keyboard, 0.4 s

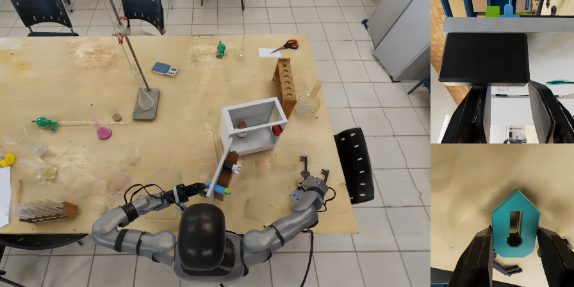R 404 1002 268, 26 95 18, -58 0 82, 37. L -55 814 225, 95 -1 31, 1 100 0, 32. Camera 1024, -1 90 44, 100 1 0

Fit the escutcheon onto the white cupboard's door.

R> x11 L> a8 s3 x1
